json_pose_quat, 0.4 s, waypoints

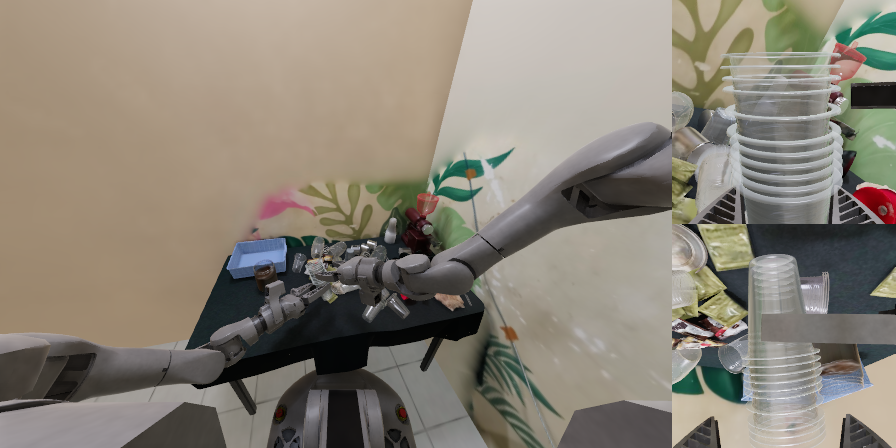R 382 54 218, 59 63 -50, -70 71 7, 79. L 393 76 128, 69 -71 -10, -60 -65 47, 56. Base. Camera -117 25 698, 86 0 -50, 0 -100 0
{"right": {"position": [0.382, 0.054, 0.218], "rotation": [0.450, -0.312, 0.809, 0.215], "gripper": 0.079}, "left": {"position": [0.393, 0.076, 0.128], "rotation": [0.403, 0.733, -0.114, 0.536], "gripper": 0.056}, "base": [0.000, 0.000, 0.000]}

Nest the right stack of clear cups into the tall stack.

{"right": {"position": [0.374, -0.001, 0.209], "rotation": [0.386, -0.149, 0.896, 0.161], "gripper": 0.064}, "left": {"gripper": 0.055}}
